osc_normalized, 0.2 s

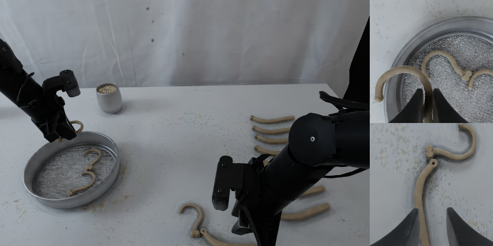R 227 -113 72, 8 30 -95, 99 -15 3, 28. L 446 249 94, 16 -29 -94, -90 -43 -2, 8. Camera 2 -16 485, 77 -1 -64, -2 -100 -1

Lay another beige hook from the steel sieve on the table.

[0.139, -0.185, 0.020, -0.121, -0.024, 0.114, 0.41, 0.183, -0.271, 0.000, 0.010, -0.039, 0.159, 1.00]
